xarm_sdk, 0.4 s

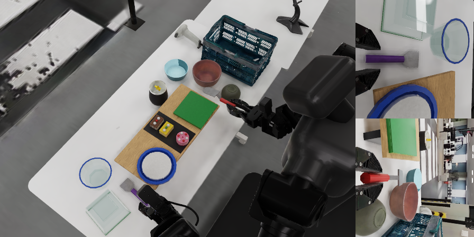R 343 -251 82, 96 -13 -27, -13 -99 0, 17. L 400 306 66, 63 -15 -76, -14 -99 8, 34. Camera 91 552 1332, 28 -42 -86, -83 -55 0
right.set_servo_cartesian([343.4, -250.6, 82.4, 179.7, -74.6, -7.4])
right.set_gripper_position(142)
left.set_servo_cartesian([400.3, 306.3, 66.5, 174.1, -39.9, -4.2])
left.set_gripper_position(286)

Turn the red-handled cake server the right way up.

right.set_servo_cartesian([343.9, -264.0, 109.1, 127.3, -66.8, 52.0])
right.set_gripper_position(0)
left.set_servo_cartesian([401.7, 307.0, 66.9, 174.2, -40.0, -4.2])
left.set_gripper_position(294)
